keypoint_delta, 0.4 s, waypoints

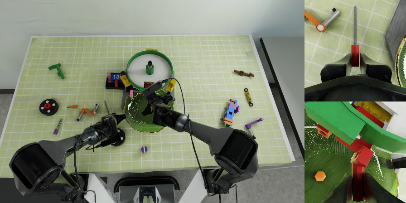R 36 763 341, -6 81 58, 84 -27 47, 14. L -173 824 273, -17 88 44, 93 0 37, 14. Camera 868, 3 91 41, 100 -3 0

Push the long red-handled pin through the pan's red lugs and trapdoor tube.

R499492497511492513487500499 L500500500487500495513500505
